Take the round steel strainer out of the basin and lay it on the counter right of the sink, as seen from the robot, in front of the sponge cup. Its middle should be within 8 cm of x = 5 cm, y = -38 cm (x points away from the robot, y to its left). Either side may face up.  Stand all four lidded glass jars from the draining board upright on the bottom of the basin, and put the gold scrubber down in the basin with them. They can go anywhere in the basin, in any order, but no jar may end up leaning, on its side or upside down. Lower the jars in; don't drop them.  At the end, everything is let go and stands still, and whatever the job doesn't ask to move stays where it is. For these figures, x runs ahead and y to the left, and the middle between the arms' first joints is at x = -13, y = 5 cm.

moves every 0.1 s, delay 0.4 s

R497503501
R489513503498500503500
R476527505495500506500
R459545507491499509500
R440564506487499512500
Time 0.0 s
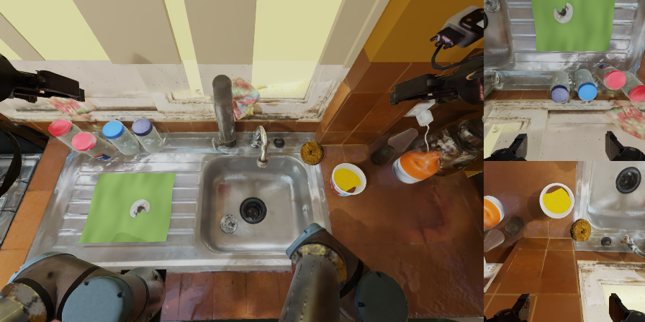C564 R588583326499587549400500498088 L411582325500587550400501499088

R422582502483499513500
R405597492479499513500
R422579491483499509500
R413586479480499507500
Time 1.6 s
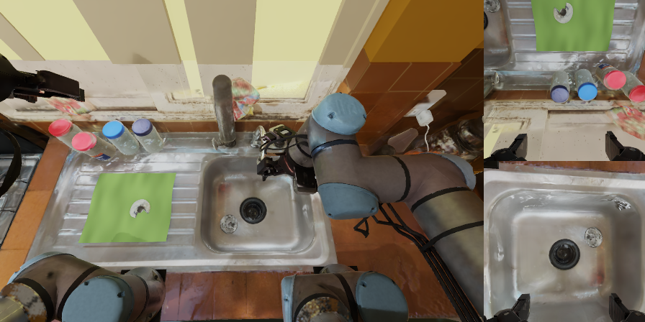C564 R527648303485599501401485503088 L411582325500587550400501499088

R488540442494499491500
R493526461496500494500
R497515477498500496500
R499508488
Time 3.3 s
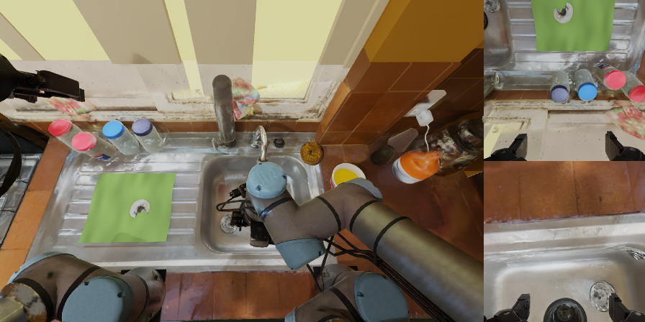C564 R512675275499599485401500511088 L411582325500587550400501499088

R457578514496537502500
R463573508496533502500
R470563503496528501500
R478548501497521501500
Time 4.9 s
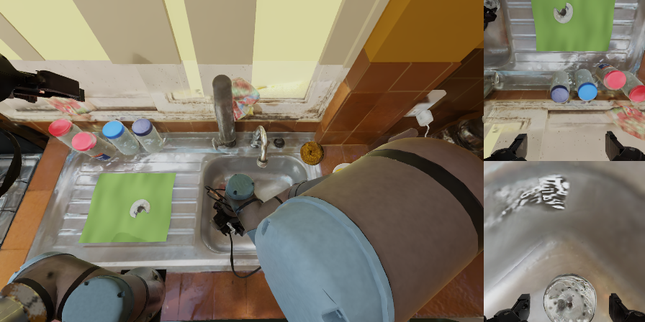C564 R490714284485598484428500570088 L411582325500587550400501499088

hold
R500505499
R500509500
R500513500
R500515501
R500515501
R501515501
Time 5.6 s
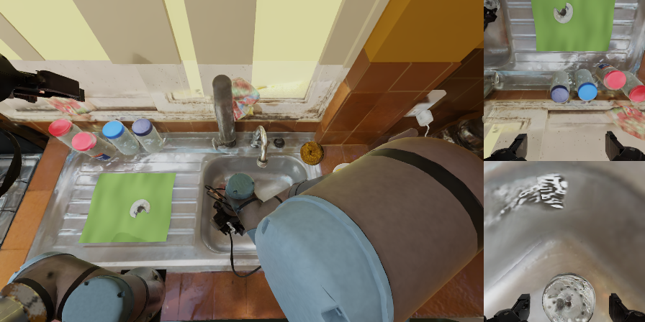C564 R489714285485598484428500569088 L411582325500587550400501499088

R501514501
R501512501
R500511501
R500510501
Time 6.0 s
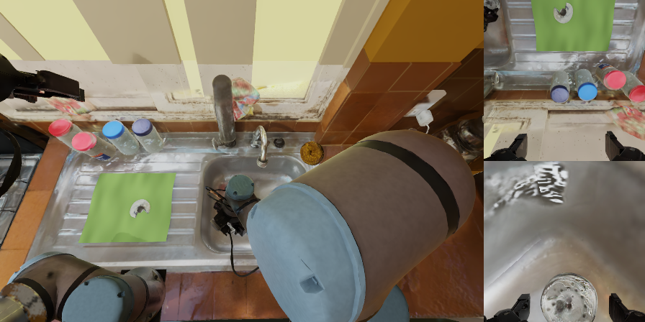C564 R489717285485598484428500569088 L411582325500587550400501499088

R500509501
R500508501
R500508501
R500507501
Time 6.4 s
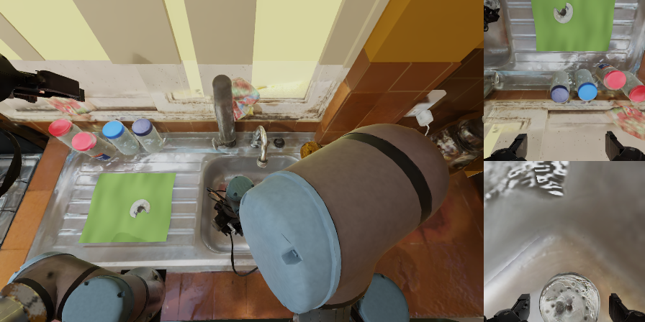C564 R490720285485598484428500569088 L411582325500587550400501499088

R500506500
R501506500
R501505500
R501505500
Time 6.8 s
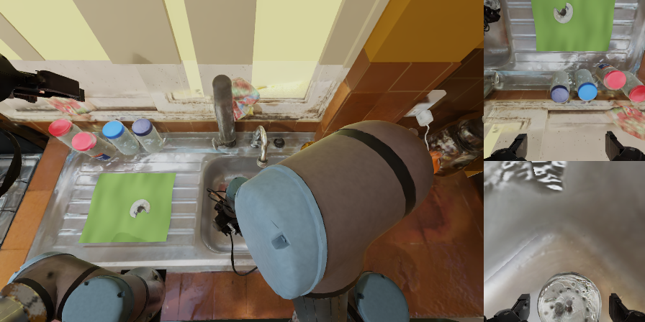C564 R490722285485598484428500569088 L411582325500587550400501499088

R500505500
R500505500
R500505500
R500504501
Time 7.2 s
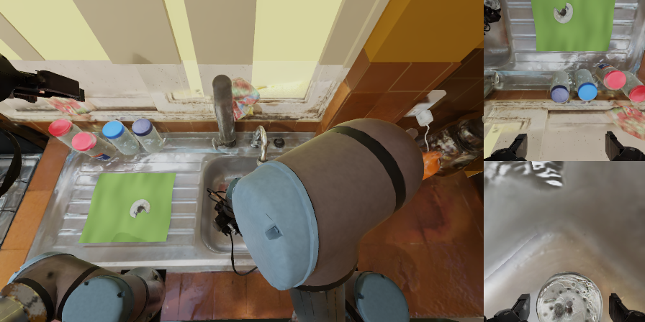C564 R490723285485598484428500569088 L411582325500587550400501499088

R500504501
R500504501
R500505501
R500504500
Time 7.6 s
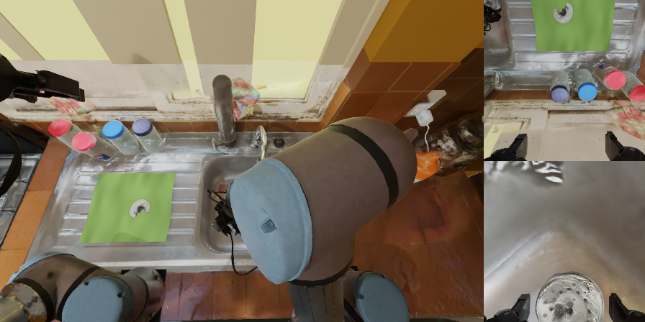C564 R490724285485598484428500569088 L411582325500587550400501499088

R500503500
hold
hold
hold
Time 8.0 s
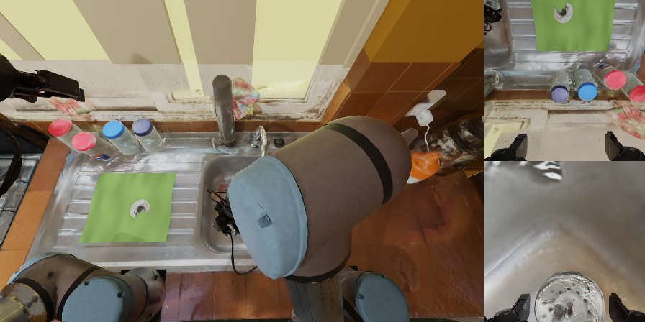C564 R490725285485598484428500569088 L411582325500587550400501499088

hold
R500500500501500499468
R500500500501500499468
R500500500500500500468
hold
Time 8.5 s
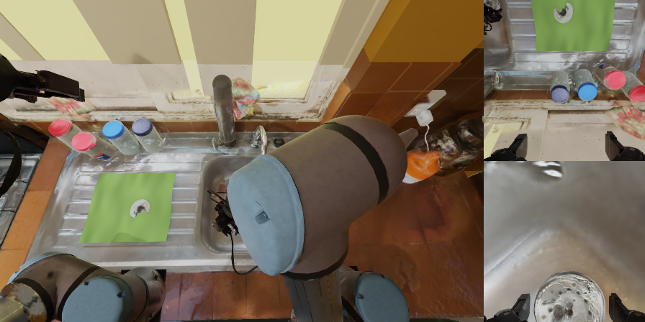C564 R490726285485598484428500569088 L411582325500587550400501499088

R500500500500500500480
R500500500500500500480
R501493499500500500460
R501486498500500500460
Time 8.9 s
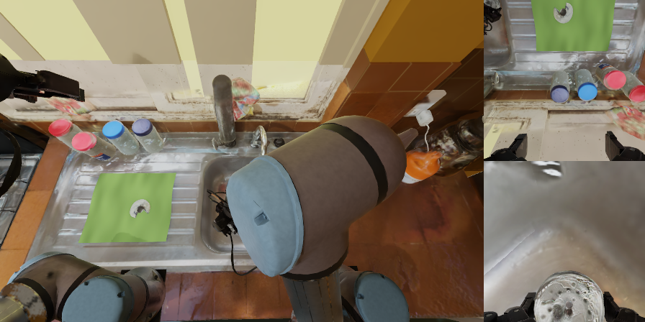C564 R490726286486598485428500569075 L411582325500587550400501499088

R501471496500500500460
R502458494
R502441492
R503428489
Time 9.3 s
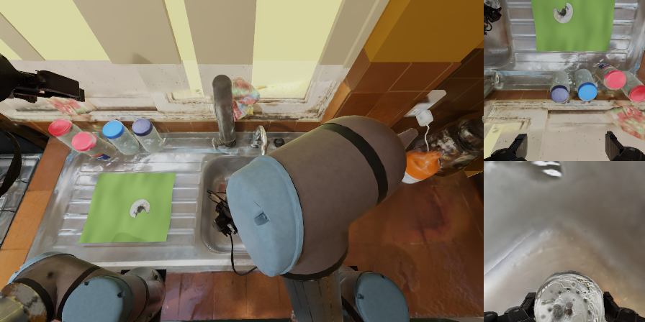C564 R490726286486598485428500569075 L411582325500587550400501499088

R503419488
R503413487
R508411486500502500490
R513410486
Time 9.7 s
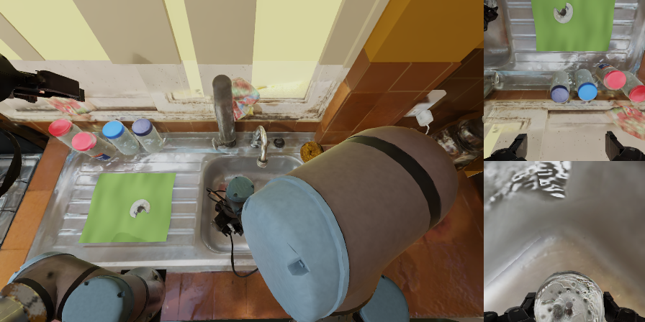C564 R490717285486598485428500570075 L411582325500587550400501499088

R512431489
R524436490500506500490
R534439491500509500490
R546438492500513500490
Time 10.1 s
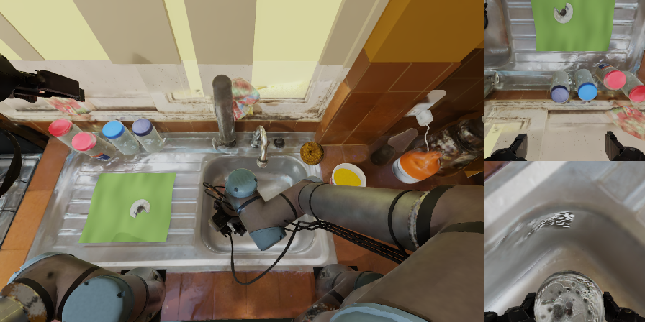C564 R491697282486598485428500570075 L411582325500587550400501499088

R555437491500516500490
R561436490500517500490
R564437489500518500490
R565437489500518500490
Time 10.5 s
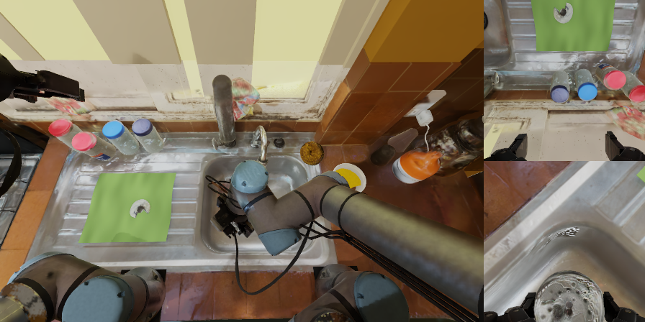C564 R495682280485598486430500572075 L411582325500587550400501499088

R566437489500518500490
R565437489500518500490
R565437489500518500490
R565437489500518500490
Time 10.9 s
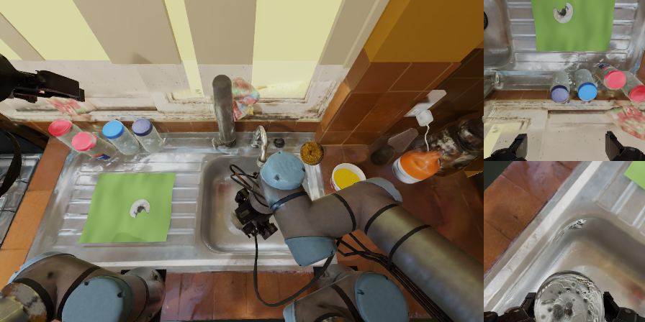C564 R510664278483598488442500581075 L411582325500587550400501499088

R565437489500518500490
R565436488500518500490
R565436488500519500490
R558442489500517500490
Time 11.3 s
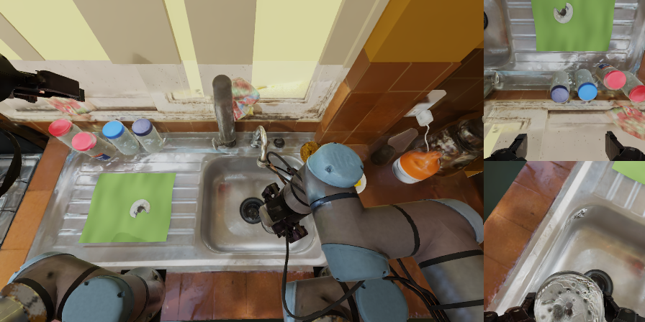C564 R526649276482598490455500589075 L411582325500587550400501499088

R551449490500515500490
R536464492500511500490
R522477494500507500490
R512487496500504500490
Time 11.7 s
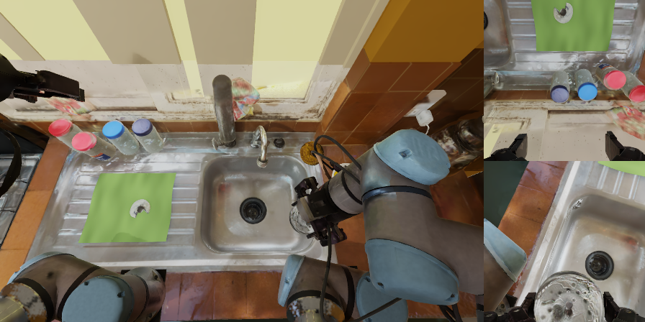C564 R542634274481598493469500595075 L411582325500587550400501499088

R505493498
R502497499
hold
hold
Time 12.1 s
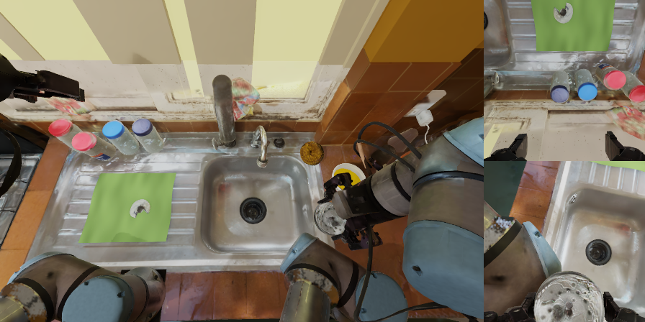C564 R552624272480598495479500598075 L411582325500587550400501499088

hold
hold
hold
R503503503
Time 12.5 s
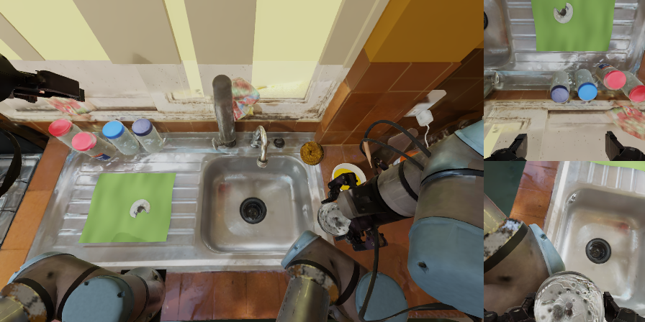C564 R553623272480598495480500598075 L411582325500587550400501499088

R514510512500502500490
R530522525500504500490
R550537537500507500490
R569553545500510500490
R586568546500512500490
R597582540500514500490
R578567527500511500490
